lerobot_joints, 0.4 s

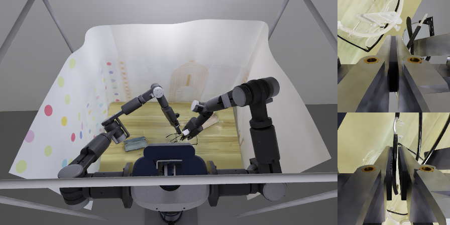R joints 38 103 108 100 -147 -25 50, 337 -90 237, -3 35 -94, 86 48 15, 6. L joints -143 -102 149 -69 -77 94 -17, 382 -64 235, -45 -40 -79, -65 -46 60, 0. Camera -167 0 1419, 51 0 -86, -2 -100 -1
{"right_j1.pos": 37.9, "right_j2.pos": 102.7, "right_j3.pos": 108.0, "right_j4.pos": 99.8, "right_j5.pos": -147.4, "right_j6.pos": -24.9, "right_j7.pos": 50.5, "right_grip.pos": 8, "left_j1.pos": -143.4, "left_j2.pos": -102.2, "left_j3.pos": 149.3, "left_j4.pos": -68.5, "left_j5.pos": -76.5, "left_j6.pos": 93.7, "left_j7.pos": -16.6, "left_grip.pos": 0}

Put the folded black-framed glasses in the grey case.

{"right_j1.pos": 37.9, "right_j2.pos": 102.7, "right_j3.pos": 108.0, "right_j4.pos": 99.8, "right_j5.pos": -147.4, "right_j6.pos": -24.9, "right_j7.pos": 50.5, "right_grip.pos": 0, "left_j1.pos": -141.3, "left_j2.pos": -99.2, "left_j3.pos": 150.1, "left_j4.pos": -75.8, "left_j5.pos": -76.4, "left_j6.pos": 94.0, "left_j7.pos": -12.0, "left_grip.pos": 0}
